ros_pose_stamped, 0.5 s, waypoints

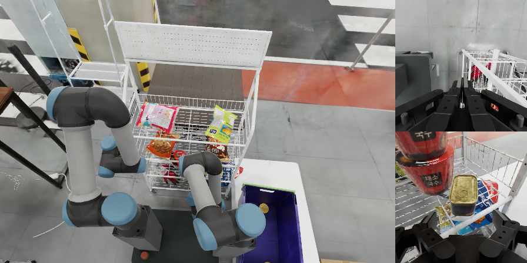R 409 -132 457, 72 -42 -55, -50 -87 0, 85. L 349 407 764, 12 -3 -99, 99 5 12, 1. Camera -196 -40 1943, 57 2 -82, 8 -100 3
right_pose: {position: {x: 0.4089, y: -0.1319, z: 0.4570}, orientation: {x: 0.851, y: -0.228, z: 0.457, w: 0.124}}
right_gripper: {position: 0.0846}
left_pose: {position: {x: 0.3490, y: 0.4067, z: 0.7635}, orientation: {x: 0.688, y: 0.723, z: 0.034, w: 0.054}}
left_gripper: {position: 0.0014}

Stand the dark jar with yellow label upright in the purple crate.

right_pose: {position: {x: 0.4768, y: -0.1735, z: 0.4165}, orientation: {x: 0.843, y: -0.253, z: 0.455, w: 0.136}}
left_pose: {position: {x: 0.3482, y: 0.4059, z: 0.7630}, orientation: {x: 0.689, y: 0.722, z: 0.033, w: 0.054}}
left_gripper: {position: 0.0000}
